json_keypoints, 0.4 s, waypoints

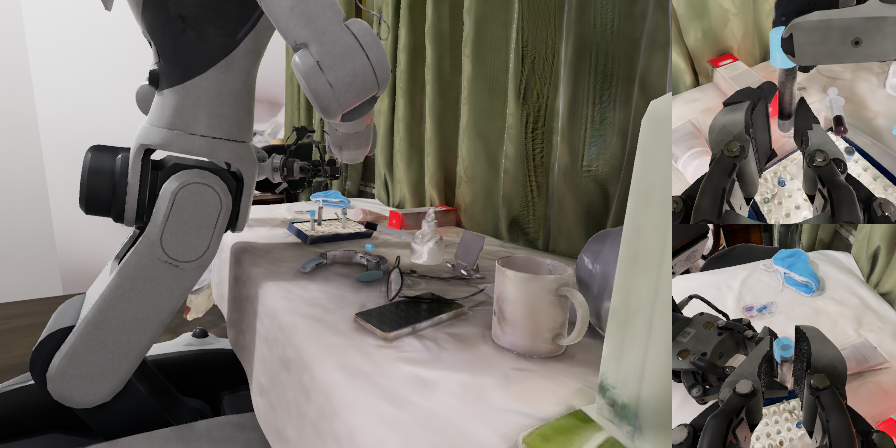R 308 113 221, 29 95 -13, 96 -29 -1, 14. L 306 121 167, 80 -60 0, -60 -80 2, 11. Camera -143 -942 259, 38 90 -21, 92 -39 0
{"right": {"points": [273.8, -0.5, 236.2, 292.0, 118.2, 220.6, 324.1, 108.5, 220.5]}, "left": {"points": [209.7, 192.7, 167.6, 296.4, 108.3, 167.4, 314.9, 133.1, 166.9]}}

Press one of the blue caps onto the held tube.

{"right": {"points": [271.9, -3.8, 220.8, 296.6, 112.9, 204.3, 315.8, 107.1, 204.2]}, "left": {"points": [209.5, 191.8, 168.3, 299.3, 111.5, 168.3, 311.3, 127.5, 168.0]}}
